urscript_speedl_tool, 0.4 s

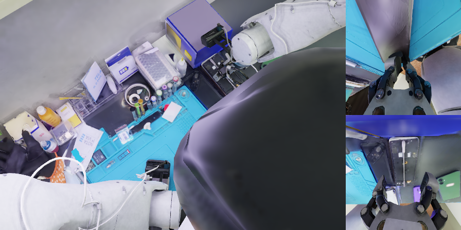R 179 847 424, -12 98 17, 81 0 59, 96. L -33 881 -6, 0 100 1, 100 0 -6, 0. Camera 906, 0 95 30, 100 0 0

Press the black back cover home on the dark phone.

speedl(in_tool([0.000, 0.000, 0.000, 0.00, 0.00, 0.00]), a=5) # right
rq_move(52) # right
speedl(in_tool([0.006, -0.072, -0.025, 0.00, 0.00, 0.01]), a=5) # left
rq_move(255) # left
